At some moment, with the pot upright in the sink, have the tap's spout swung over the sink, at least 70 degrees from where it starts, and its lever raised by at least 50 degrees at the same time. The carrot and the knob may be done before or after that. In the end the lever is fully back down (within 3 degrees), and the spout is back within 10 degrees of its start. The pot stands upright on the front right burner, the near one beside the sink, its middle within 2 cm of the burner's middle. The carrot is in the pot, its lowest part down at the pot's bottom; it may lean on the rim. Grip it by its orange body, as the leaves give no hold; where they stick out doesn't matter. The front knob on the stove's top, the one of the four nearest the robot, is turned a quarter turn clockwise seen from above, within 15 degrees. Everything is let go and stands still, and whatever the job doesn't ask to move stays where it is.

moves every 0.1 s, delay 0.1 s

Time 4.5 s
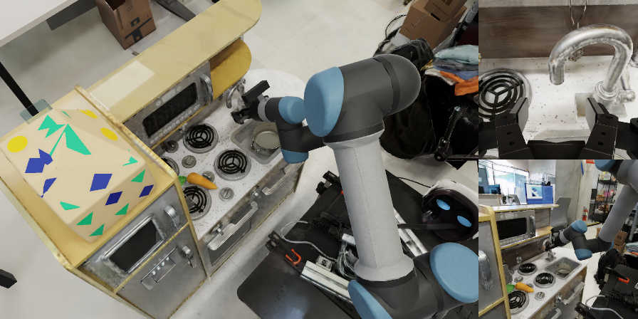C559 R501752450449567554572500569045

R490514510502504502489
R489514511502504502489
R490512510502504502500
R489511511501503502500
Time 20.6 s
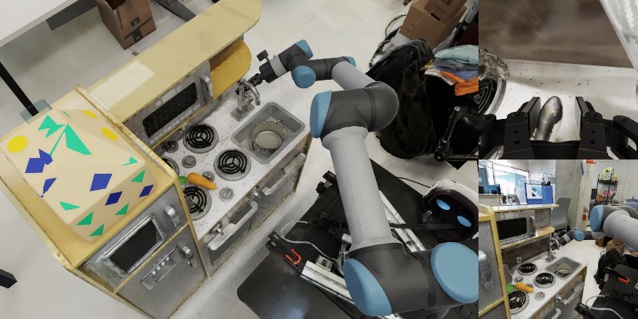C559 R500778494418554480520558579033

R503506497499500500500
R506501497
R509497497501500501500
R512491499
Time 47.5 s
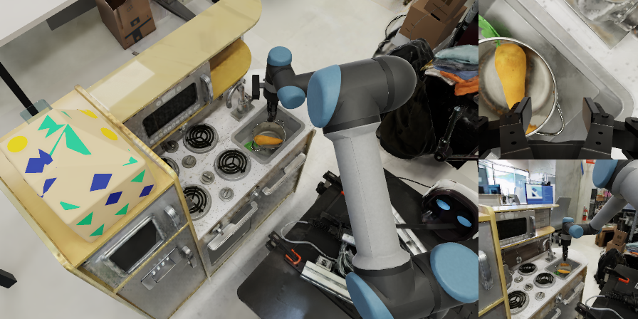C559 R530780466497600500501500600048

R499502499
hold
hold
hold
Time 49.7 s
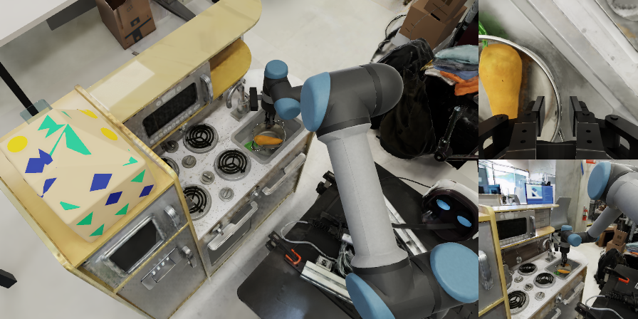C559 R529794465497600499495501600024

R499505500
R499503500
R499502500
hold
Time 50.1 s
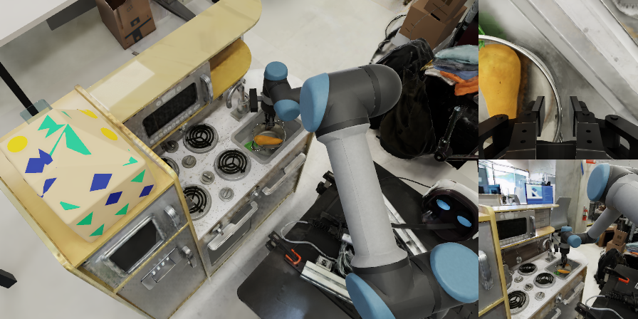C559 R529795465497600499495501600024

R499501501501500500476
R499501501501500500476
R500500501501500500476
hold
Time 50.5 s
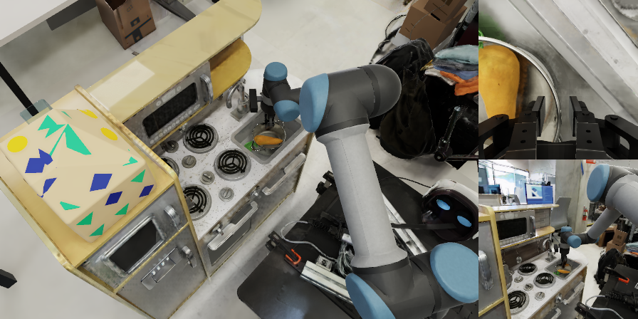C559 R528796465497600500495500600009

R501500499500500500491
R501501499499500500493
R501498499499500500493
R501495499499500500493
R501489499
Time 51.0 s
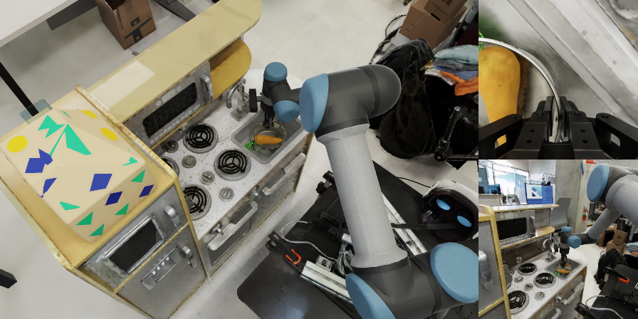C559 R528796465497600500495500600006

R501483499500501500493
R501478500
R501476501
R503474501500505500494
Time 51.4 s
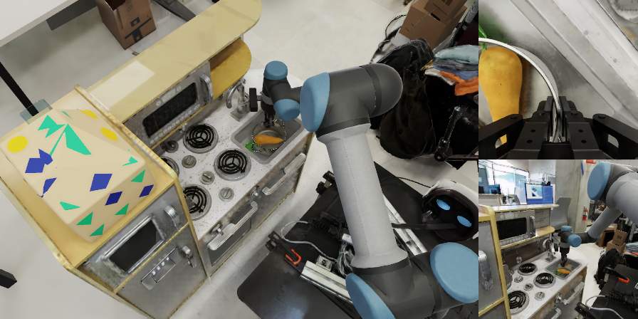C559 R528793464497600499495500600006

R505473502500508500494
R506471502500511500494
R508471503501513500494
R508471502501514500494
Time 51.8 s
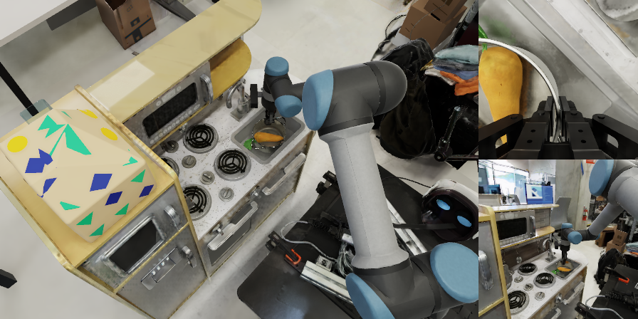C559 R529788464497600499502501600005

R509471502501515500494
R510471502501516500494
R510472502500516500494
R510472501500516500494
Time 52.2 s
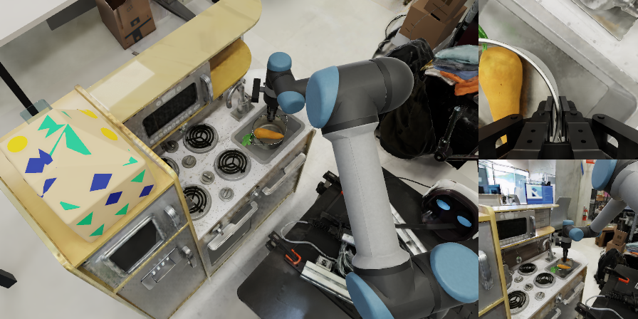C559 R531782464497600500514500599005

R510472501500517500494
R510472500501517500494
R510474500501516500494
R510474500501516500494
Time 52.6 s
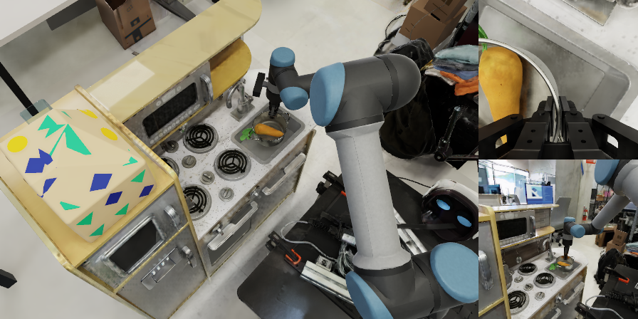C559 R533777464497600500528501596005

R510473499501516500494
R510472499501517500494
R509474499500515500494
R507479500500511500494
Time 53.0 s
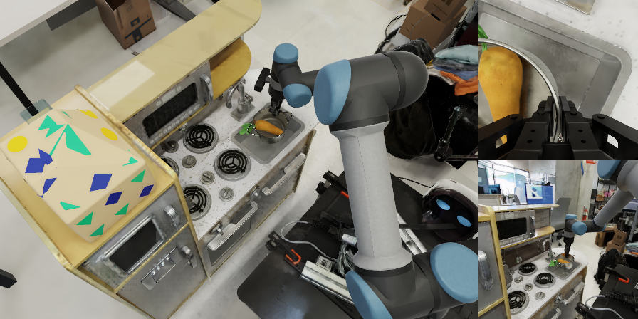C559 R535772463497600501540500592005

R505485501500507500494
R504489502501504500494
R503492502
R502493502
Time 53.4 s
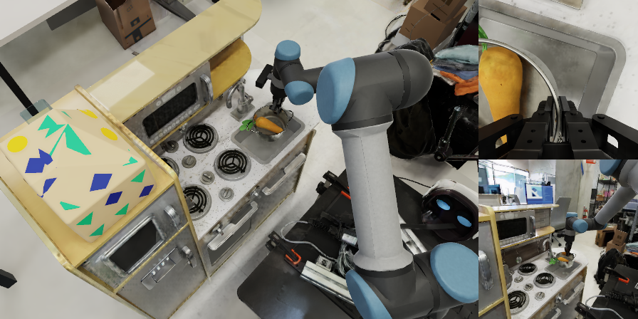C559 R536770463497600501545501589005

R502493502
R501494502
R501495502
R501497502
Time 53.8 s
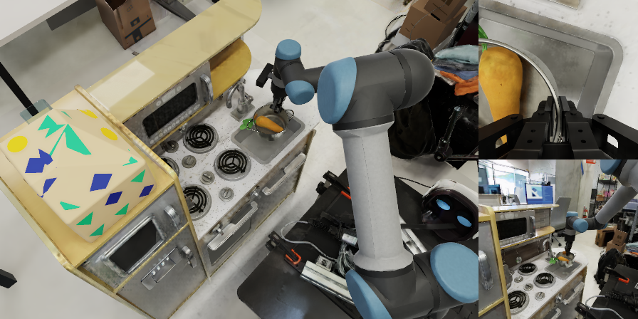C559 R536769463497600502546500589005

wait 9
R499502499
R498502497499501500494
R495502493499504501494
R489503487499508501494
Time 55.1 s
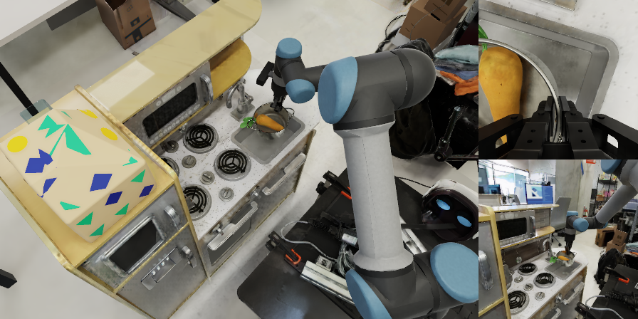C559 R536768464497600502546499589005

R483503479499513501494
R476503471499518501494
R471501464499523501494
R466500457499528501494
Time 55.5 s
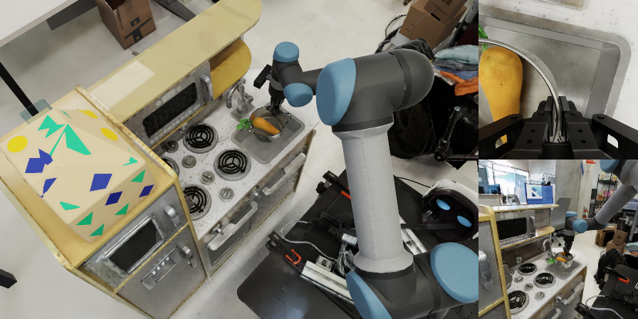C559 R532770458497600501556501583005

R463500451499531502494
R462500447499534502494
R461499443499535502494
R462499441499536502494
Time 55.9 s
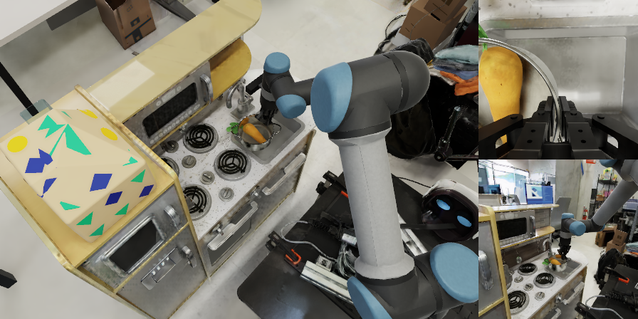C559 R524770447496600501576502565005

R464499440499536502494
R467498441498535502494
R471498444498533501494
R474498449498530501494
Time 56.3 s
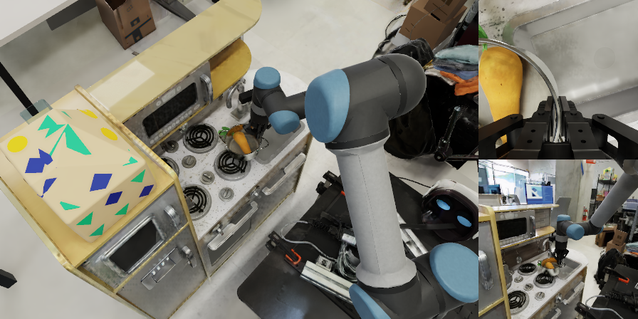C559 R516771433495600501592504540005

R478498455499526501494
R483498463499521501494
R487497472500515501494
R492497482500510501494
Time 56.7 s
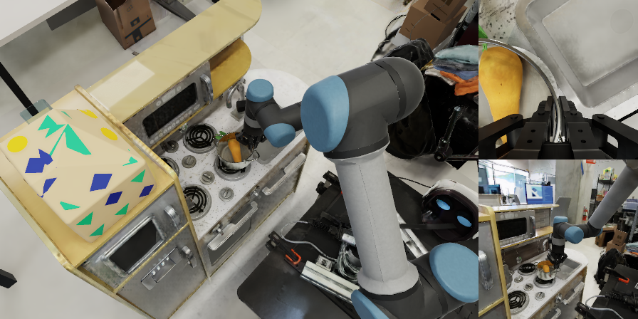C559 R511771423495600500598505520005

R495497489500505501494
R497497494
R497497497
R498497498
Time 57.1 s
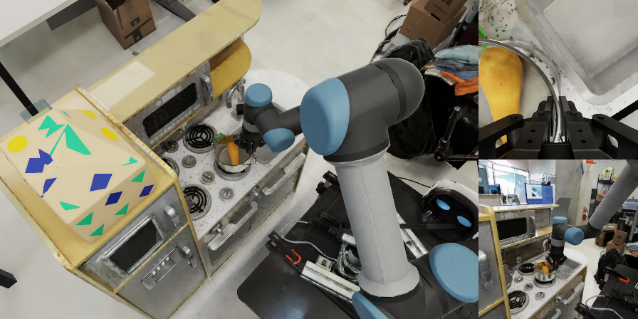C559 R511771420495600500599505516005

R498497499
R498497499
R499498499
hold
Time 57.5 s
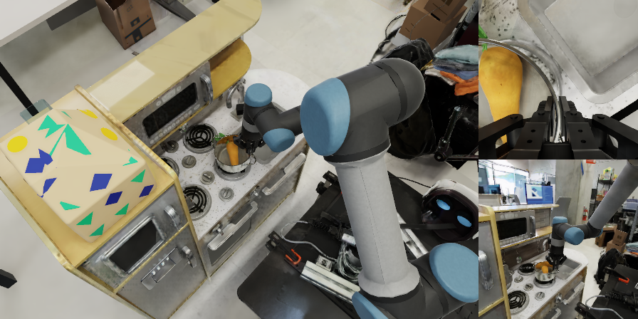C559 R510770420494600500599506516005

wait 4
R500504500
R500507500
R500510500
R500512500
R500512499
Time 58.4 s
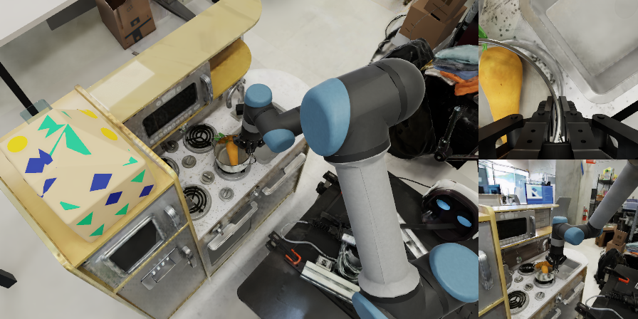C559 R510771420494600501599506516005

R500511499
R500509499
R501508500
R501507500
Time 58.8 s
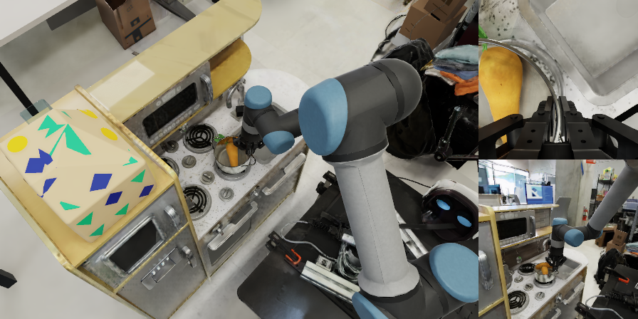C559 R510772420494600501599506516005

R501506500
R501505500500500500524
R501504500500500500524
R501503500500500500524
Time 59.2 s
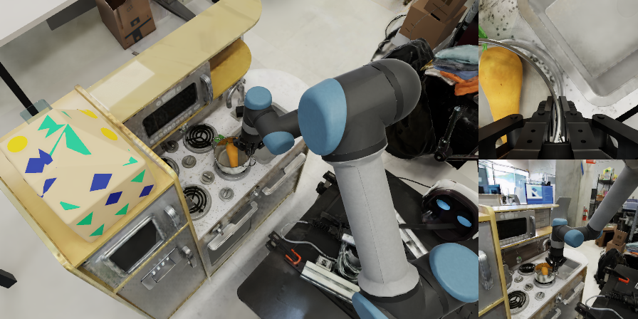C559 R510773420494600501599506516005

R501503500499500500524
R501496499499500500514
R501489499
R501488500
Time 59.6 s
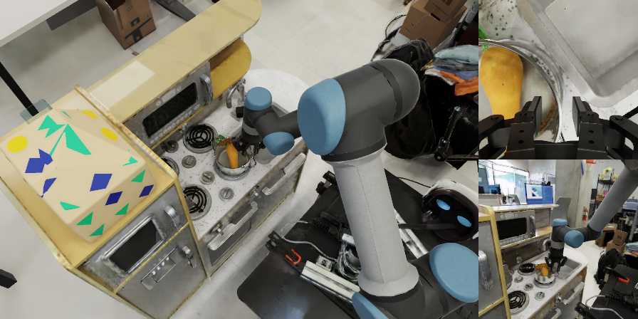C559 R510774420494600500599506516029

R501482500
R501478500
R501480500
R502478499501500500512
